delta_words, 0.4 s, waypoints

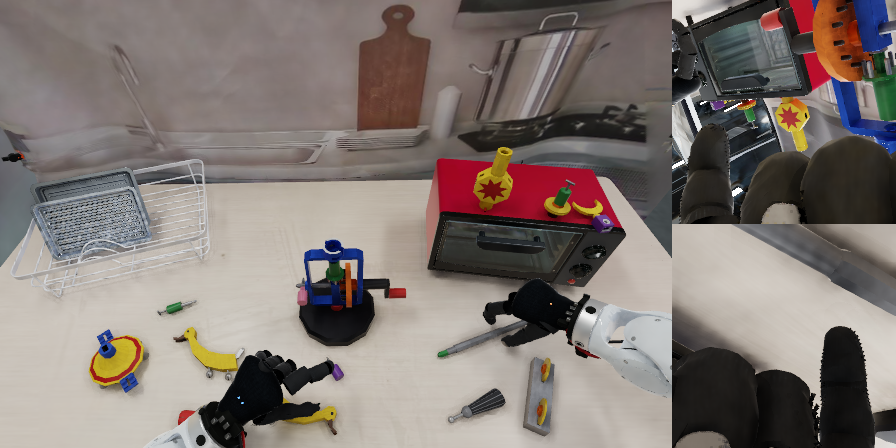R 292 666 343, -47 86 -17, 33 0 -94, 28, tips -8 -136 193, 0 -175 189, -4 -127 90, 6 -125 86, 10 -127 69. L -52 607 228, 75 62 25, 35 -68 64, 48, tips -40 128 192, -31 184 187, -11 134 94, -1 132 80, 10 126 67. Camera 697, -2 72 69, 100 3 0

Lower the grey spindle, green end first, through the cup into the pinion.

R left 4 down 14 away 1 tipaway 0 open 2t500500500i500500500m500500500r500500500 L right 0 tipaway 0 open 2t500500500i500500500r500500500
